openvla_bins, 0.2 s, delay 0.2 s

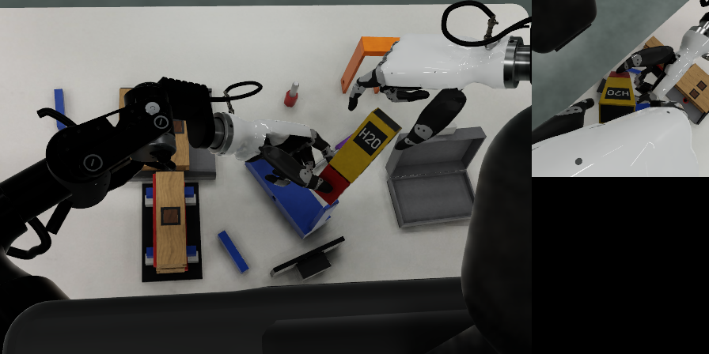R 137 -63 661, -50 68 53, -76 -64 11, 66, tips -35 101 225, -27 182 202, -40 120 159, -60 125 150, -80 130 142. L 89 8 721, 85 51 -11, 38 -48 79, 27, tips 36 122 223, 32 167 207, 41 123 159, 61 128 151, 82 134 144. Camera 879, 14 -40 -91

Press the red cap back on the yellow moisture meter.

127 128 128 137 140 121 189 128 128 128 128 128 128 128 128 128 128 128 128 128 128 128 127 129 125 114 123 127 0 128 128 128 128 128 128 128 128 128 128 128 128 128 128 128
